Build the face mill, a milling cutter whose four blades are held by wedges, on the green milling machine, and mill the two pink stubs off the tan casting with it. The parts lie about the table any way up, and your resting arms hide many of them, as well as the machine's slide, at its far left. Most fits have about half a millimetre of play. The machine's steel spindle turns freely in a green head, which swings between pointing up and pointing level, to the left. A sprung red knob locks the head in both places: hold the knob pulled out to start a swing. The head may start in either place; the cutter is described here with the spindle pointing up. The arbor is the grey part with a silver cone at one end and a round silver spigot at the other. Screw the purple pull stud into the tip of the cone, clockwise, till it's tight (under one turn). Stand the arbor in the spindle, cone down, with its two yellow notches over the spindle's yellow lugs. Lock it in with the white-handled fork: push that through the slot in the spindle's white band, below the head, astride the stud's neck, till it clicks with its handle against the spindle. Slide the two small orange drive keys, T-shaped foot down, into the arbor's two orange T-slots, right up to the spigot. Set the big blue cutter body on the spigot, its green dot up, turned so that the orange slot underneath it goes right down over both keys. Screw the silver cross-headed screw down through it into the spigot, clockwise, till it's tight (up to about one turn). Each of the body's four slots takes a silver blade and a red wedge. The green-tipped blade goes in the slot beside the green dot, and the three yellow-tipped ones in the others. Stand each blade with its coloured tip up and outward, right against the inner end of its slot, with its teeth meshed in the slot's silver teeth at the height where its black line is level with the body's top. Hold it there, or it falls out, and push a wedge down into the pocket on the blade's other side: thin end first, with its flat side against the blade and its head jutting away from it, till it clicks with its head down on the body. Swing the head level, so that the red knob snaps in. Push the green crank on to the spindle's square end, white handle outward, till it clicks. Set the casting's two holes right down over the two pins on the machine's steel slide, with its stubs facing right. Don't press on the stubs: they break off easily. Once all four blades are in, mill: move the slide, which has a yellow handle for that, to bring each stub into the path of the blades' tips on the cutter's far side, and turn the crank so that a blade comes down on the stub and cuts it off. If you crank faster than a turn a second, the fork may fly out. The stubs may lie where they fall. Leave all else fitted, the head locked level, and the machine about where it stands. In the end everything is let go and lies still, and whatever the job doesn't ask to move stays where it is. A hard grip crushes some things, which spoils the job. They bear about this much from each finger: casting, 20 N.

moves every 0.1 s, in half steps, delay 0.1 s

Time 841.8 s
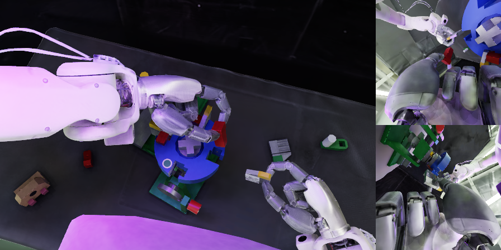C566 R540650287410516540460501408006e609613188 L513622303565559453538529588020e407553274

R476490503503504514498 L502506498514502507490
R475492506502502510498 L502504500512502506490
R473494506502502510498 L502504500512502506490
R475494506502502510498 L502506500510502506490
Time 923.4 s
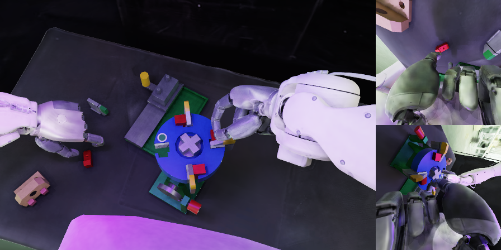C566 R514633306442576472480453414000e588556239 L438677315500600500588500547035e384577261

L499506488500506502500e508490508
L500508490e508490510
L503504495500504500500
L501506494
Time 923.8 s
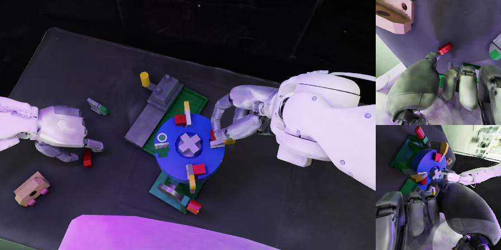C566 R514633306442576472480453414000e588556239 L438679312499600500590501544035e384576262

L500506492500504500500
L501506494
L501506496500504500500
L501504496
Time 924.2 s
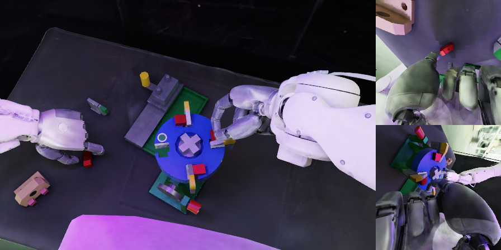C566 R514633306442576472480453414000e588556239 L438680311499600500591501542035e385576263

L499504494
L499504494500502500500e510488510
L501504494e513486511
L503502497500504500500
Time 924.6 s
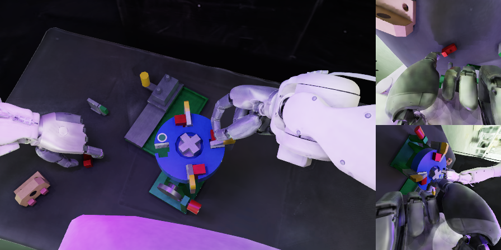C566 R514633306442576472480453414000e588556239 L437681309499600499592501540035e386575264

L501504496
L501504496
L499504496500502500500
L499504494
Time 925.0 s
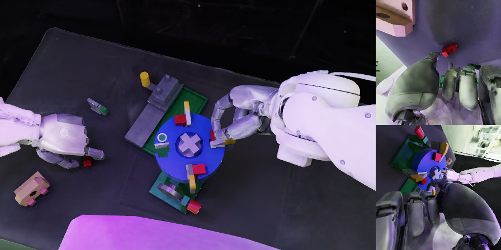C566 R514633306442576472480453414000e588556239 L438682309499600499592501538035e387575265

L501502496500502500500
Le508492508
Le508492508
hold
